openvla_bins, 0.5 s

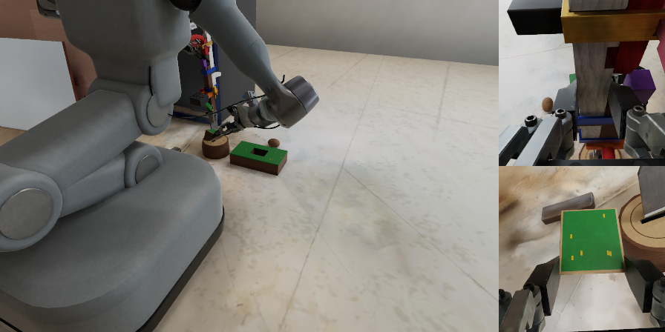R -132 -131 1254, -73 30 62, 60 -17 79, 53. L -167 -439 1204, 76 64 -3, -50 56 -66, 24. Camera 755, 0 -83 -56

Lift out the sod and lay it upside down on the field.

128 127 129 128 128 128 31 125 133 132 129 129 127 0
